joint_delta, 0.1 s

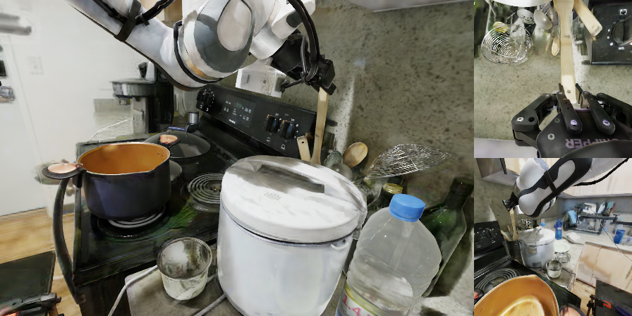R joints -2 10 -4 -107 -20 179 17, 791 -58 405, 87 -10 -48, 11 99 -2, 24. Camera 346 -405 442, 51 77 -39, 85 -52 9

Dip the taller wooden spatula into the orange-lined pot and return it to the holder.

R479563525558526466465476
